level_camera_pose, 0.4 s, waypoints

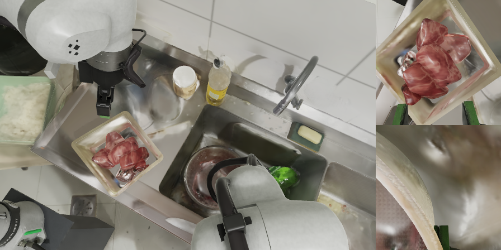R 163 1096 80, -28 93 22, 29 30 -91, 4. L -203 591 280, -26 94 -21, -4 20 98, 50. Camera 1176, 0 93 36, 100 0 0
R541774270472593522529530409004 L449648320474594479496520598050

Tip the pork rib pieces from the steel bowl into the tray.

R541775270472593522531531410000 L450648320474594479496521598050
